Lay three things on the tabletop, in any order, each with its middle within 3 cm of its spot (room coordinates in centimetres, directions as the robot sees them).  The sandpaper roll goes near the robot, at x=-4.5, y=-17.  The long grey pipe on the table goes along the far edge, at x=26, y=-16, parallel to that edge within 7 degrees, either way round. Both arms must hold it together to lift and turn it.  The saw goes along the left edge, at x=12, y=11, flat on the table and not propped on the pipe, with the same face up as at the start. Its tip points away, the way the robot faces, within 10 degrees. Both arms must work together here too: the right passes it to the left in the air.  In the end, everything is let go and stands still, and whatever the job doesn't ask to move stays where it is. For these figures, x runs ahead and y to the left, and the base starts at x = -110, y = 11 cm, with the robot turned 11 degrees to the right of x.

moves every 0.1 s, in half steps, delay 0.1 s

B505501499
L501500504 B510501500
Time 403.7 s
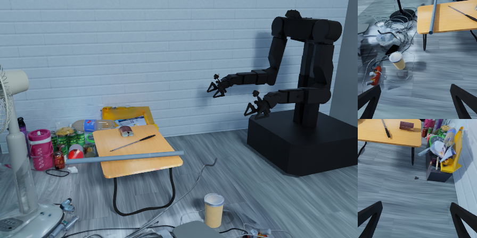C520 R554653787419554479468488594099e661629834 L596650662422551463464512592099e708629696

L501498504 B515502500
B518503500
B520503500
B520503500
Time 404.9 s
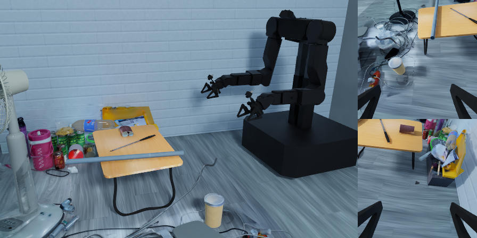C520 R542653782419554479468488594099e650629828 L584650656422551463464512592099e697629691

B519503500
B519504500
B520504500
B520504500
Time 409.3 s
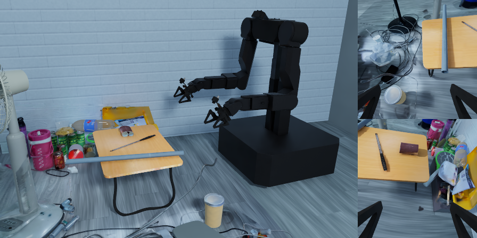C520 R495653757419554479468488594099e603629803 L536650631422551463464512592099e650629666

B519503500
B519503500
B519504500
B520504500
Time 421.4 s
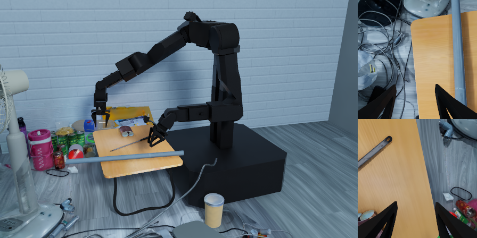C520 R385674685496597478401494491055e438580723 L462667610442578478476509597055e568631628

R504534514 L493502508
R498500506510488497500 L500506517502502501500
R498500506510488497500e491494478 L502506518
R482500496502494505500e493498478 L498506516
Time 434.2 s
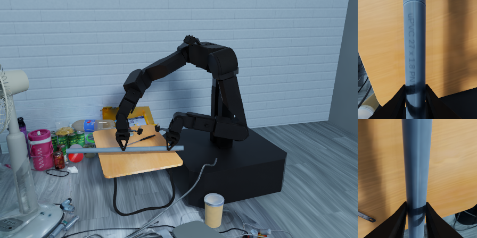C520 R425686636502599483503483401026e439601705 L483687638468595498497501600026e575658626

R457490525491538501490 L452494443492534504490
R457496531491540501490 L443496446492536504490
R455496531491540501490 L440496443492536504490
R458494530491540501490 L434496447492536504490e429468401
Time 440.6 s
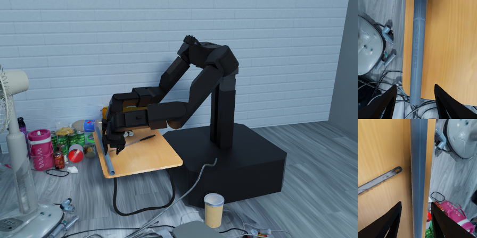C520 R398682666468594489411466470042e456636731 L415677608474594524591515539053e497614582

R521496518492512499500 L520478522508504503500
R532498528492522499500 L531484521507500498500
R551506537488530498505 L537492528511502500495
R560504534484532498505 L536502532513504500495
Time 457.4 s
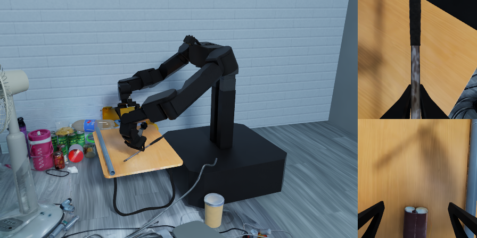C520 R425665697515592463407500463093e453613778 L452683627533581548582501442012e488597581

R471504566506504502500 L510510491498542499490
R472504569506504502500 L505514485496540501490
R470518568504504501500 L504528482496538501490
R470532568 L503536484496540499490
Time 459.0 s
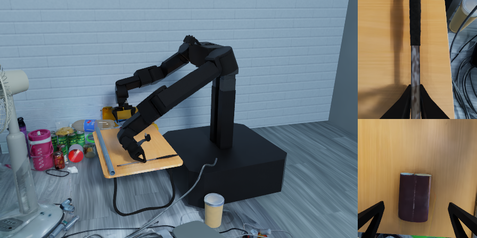C520 R415678720513593466407499463093e455609785 L455696619554582518533499406012e478597594

R501508509e492478506 L497512508
R502504518 L497510509
R499502515 L500508513
R501504509 L501506515
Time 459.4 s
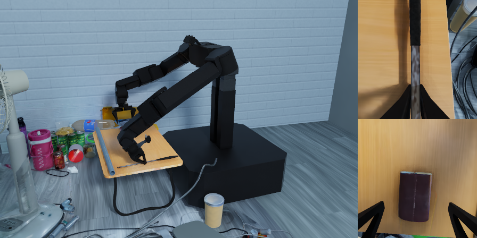C520 R415679720513593467407500463093e454607785 L456697619553582519534499406012e478599595

R499504508 L499506515
R500504506 L499506515
R501504504 L499506515
R501504503 L500504511
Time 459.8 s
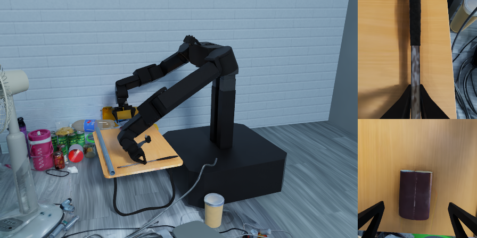C520 R415679721513594467407500463093e454607785 L455698620553582519534500406012e478599595

L501502504
hold
hold
L499502502500502500524
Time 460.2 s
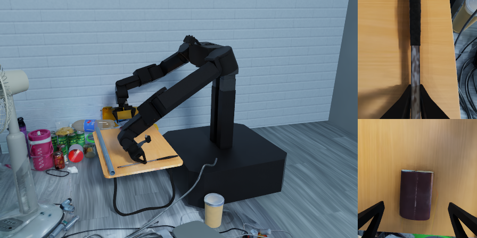C520 R415680721513594467407500463093e454607785 L455698621554582519534500406012e478599595

L499502502500502500524
L500502500500500500519
hold
hold
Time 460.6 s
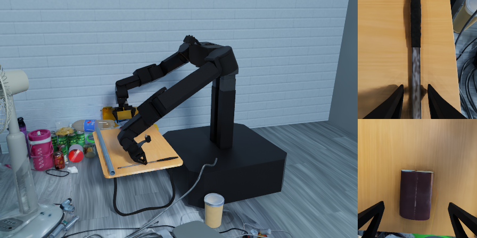C520 R415679721513594467407500463093e454607785 L455698621554582519534500406034e478599596

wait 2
R502506501500502500500 L501492498
R502508501500504500500 L501480498
R503536503 L497452501
R506558502501504498500 L494430498
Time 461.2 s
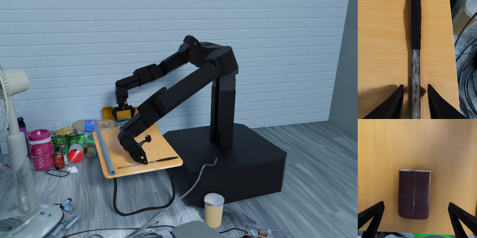C520 R414680722511594467407499464093e454607785 L456696621555582519535499406034e478598595

R513558500499506496500 L489434496
R515550488e495516483 L494446500
R510540489e491510484 L501458503
R508538496 L500460500
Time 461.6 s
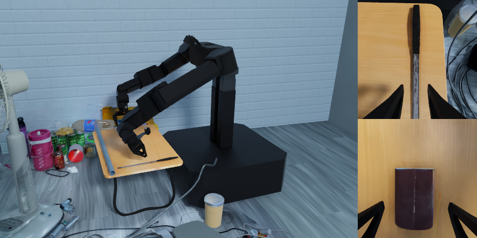C520 R415688723511593466406499467093e455609784 L456686621554582519535499406034e478591590

R500528489 L494462498
R503524486 L496468499
R504522489 L498474499
R505516491 L496480499
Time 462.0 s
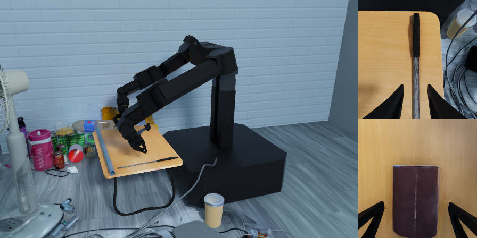C520 R415692723511594467406499467093e454610783 L456681621554582519534499406034e479587589

R505518491 L495480496
R506520489 L495478496
R508524490 L497476497
R508522488 L497476497
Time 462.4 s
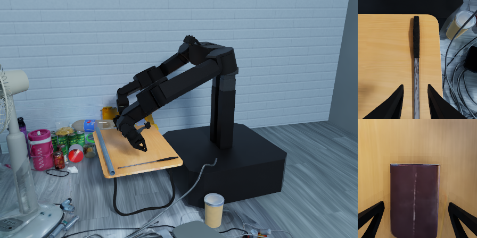C520 R414694723511594467406499467093e454610782 L456679621554582519534499406034e479586588

R508518488 L496482499
R508514490 L496488499
R508512490 L497490497
R508512490 L497492497
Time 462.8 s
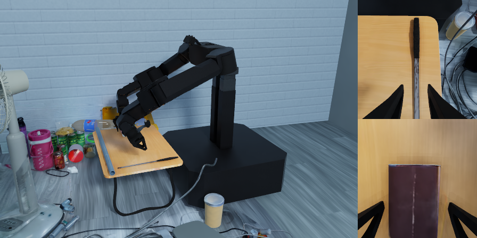C520 R414695723511594467406499467093e454611782 L456677621554582519534500406034e479584587

R507510492 L497492497
R505510498 L497494497
R504508501
R502504501
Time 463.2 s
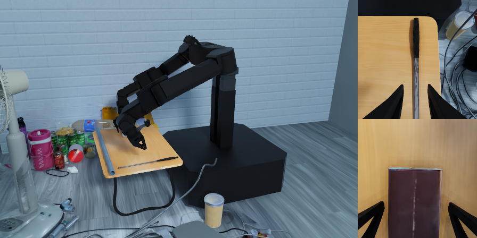C520 R415696722511594467406500467093e453611781 L455676621554582520534500406034e479583587

R503502499
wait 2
R501502498500498500495
R501502498500498500495
R499502497500500500490
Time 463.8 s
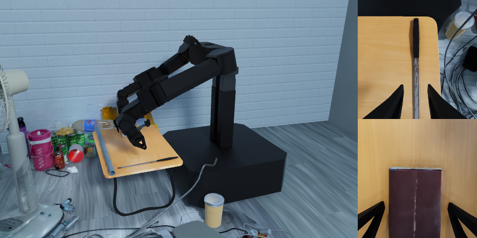C520 R415696722512594467406500467090e453612781 L455676621554582520534500406034e479583587

R499500497500500500490
R498500499500500500490
R498500499500500500490
R498500499500500500490
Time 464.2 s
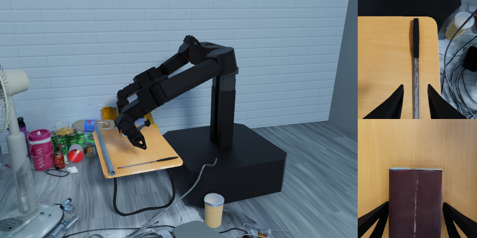C520 R415696722512594467406500466075e453612781 L455676621554582520534500406034e479583587

R498502499500500500490
R498502499500500500490
R498502499500500500490
R498500499500500500490
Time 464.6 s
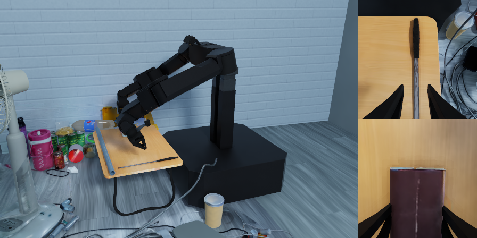C520 R416696722512594467406500466061e453612781 L455676621554582520534500406034e479583587

R497500501500500500495
R497502501499500502495
R498496499500500500495
R502488501500500500505
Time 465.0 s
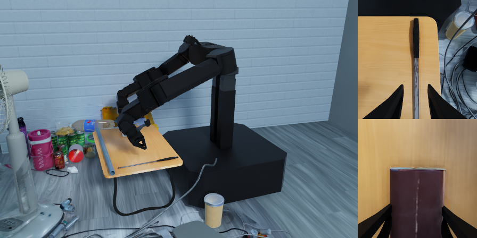C520 R415696722512594467406500466061e453612781 L455676621554582520534500406034e479583587

R506472496
R513458494
R534458488
R556470486
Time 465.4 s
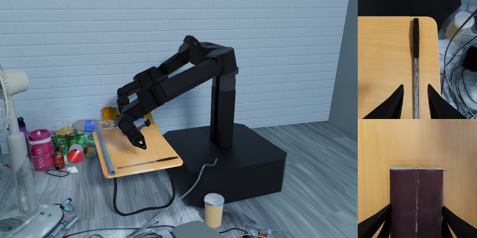C520 R417691719512594467406501467061e454611782 L455676621554582520534500406034e479583587

R552488491
R550494484
R553494481
R576498476
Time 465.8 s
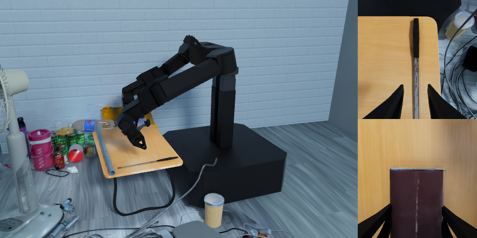C520 R427688715511594467406500467061e458612786 L455676621554582520534500406034e479583587

R579500475
R576498476
R576498476
R551498488
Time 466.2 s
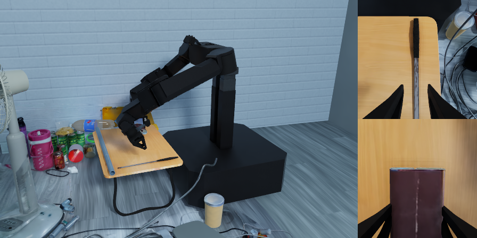C520 R440688709511594467405500467061e463615789 L455676621554582520534500406034e479583587

R553504487
R554510485
R570514480
R550510484
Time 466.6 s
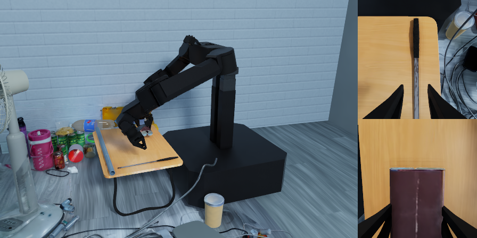C520 R448689706511594467405499468061e465618789 L455676621554582520534500406034e479583587

R538512483
R530518487
R536520489
R533516490
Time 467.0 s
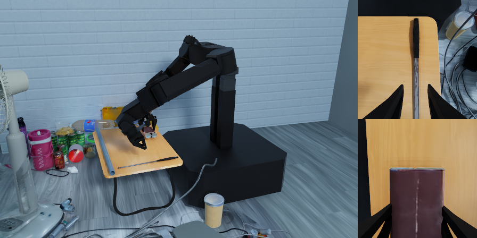C520 R454691704511594467405500467060e467621789 L455676621554582520534500406034e479583587

R525512494
R518514496
R516516497
R514520496
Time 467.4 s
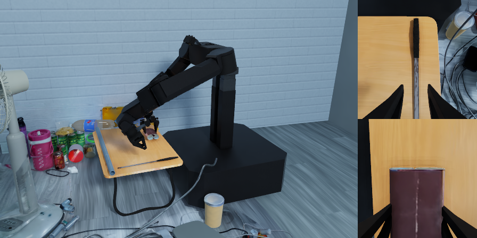C520 R456693703511594467406499467060e468622788 L455676621554582520534500406034e479583587

R512520502
R509518505
R507514505
R508510503
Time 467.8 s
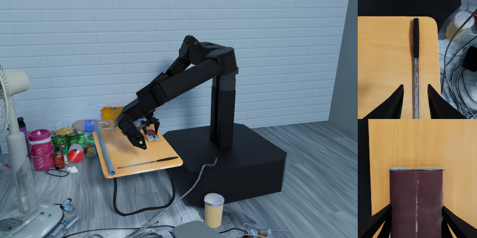C520 R457695702511594466406499466060e469623788 L455676621554582520534500406034e479583587

R508508503
R508508503
R508508503
R508506503
R504504501
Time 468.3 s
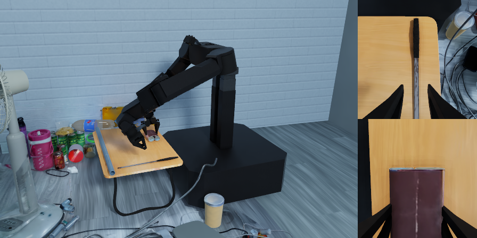C520 R458695702512594467406500466060e469624787 L455676621554582520534500406034e479583587

hold
hold
hold
R502502501500500500532
R502502501500500500532
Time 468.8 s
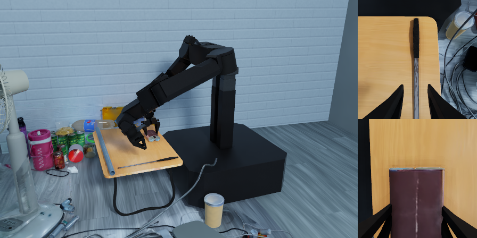C520 R458696702512594467406500466066e469624788 L455676621554582520534500406034e479583587

R502502501500500500521
hold
hold
hold
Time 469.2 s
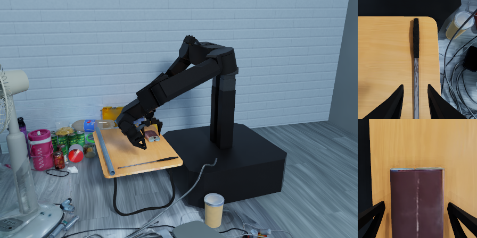C520 R458696702512594467406500467091e469624788 L455676621554582520534500406034e479583587

hold
R500492500
R498482499
R499452497
R494428500
R485416501
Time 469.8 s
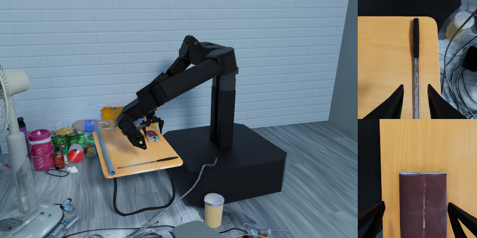C520 R461691702515594468406503466091e469623788 L455676621554582520534500406034e479583587

R479412499498500506500
R484432498498500506500
R484454498495500507500
R489476500
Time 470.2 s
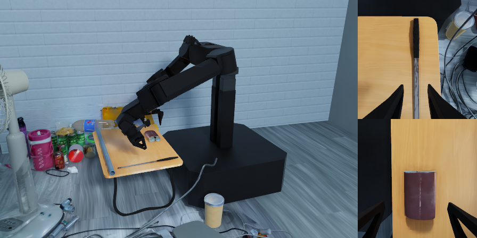C520 R460679702513594468406502466091e467617791 L455676621554582520534500406034e479583587

R487486502
R485490501
R485490501
R485490501
